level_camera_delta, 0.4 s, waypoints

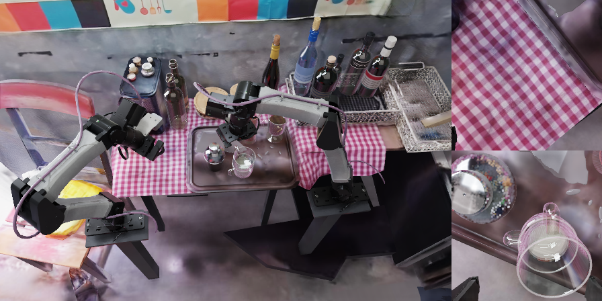R 29 872 614, -8 98 16, 87 -1 49, 62. L -249 876 600, 28 87 40, 82 0 -57, 89. Camera 1081, 0 84 55, 100 0 0

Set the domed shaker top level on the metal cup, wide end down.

R502500500500499499501 L500500500500500500499
